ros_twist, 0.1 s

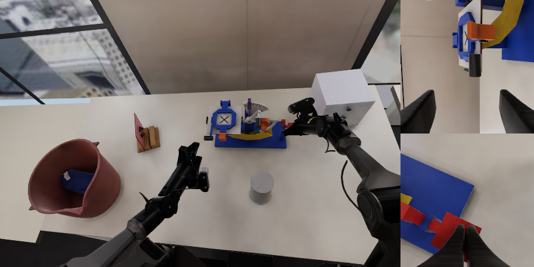R 487 -167 125, 54 23 -81, 41 -91 1, 0. L 314 177 222, 91 -25 -33, -34 0 -94, 59. Camera -6 1 892, 50 22 -84, 12 -98 -18

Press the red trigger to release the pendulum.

right_twist: {linear: {x: 0.000, y: 0.000, z: 0.000}, angular: {x: 0.00, y: 0.00, z: 0.00}}
right_gripper: {position: 0.000}
left_twist: {linear: {x: 0.000, y: 0.000, z: 0.000}, angular: {x: 0.00, y: 0.00, z: 0.00}}
left_gripper: {position: 0.060}
